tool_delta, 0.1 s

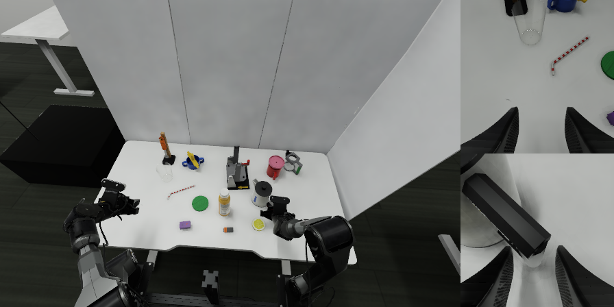R 234 888 403, 8 72 69, 99 -1 -10, 33. L -345 721 351, 19 77 61, 96 -2 -27, 37. Camera 938, 3 77 63, 100 -3 0

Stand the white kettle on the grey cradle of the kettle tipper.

R506498504501502501501 L500500500500500500501
